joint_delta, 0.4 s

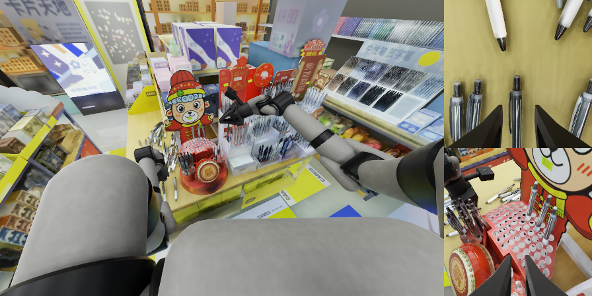R joints -34 25 -28 -102 16 36 -58, 579 46 332, 12 84 -53, 99 -15 -1, 10. L joints 0 7 23 -97 8 87 2, 464 356 40, 16 7 -98, 37 -93 0, 25. Torso joints 709. Base. Camera 64 63 676, 71 -3 -71, -2 -100 2

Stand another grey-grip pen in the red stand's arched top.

R500500500500500500500501 L466504500569494483494502 B500500500
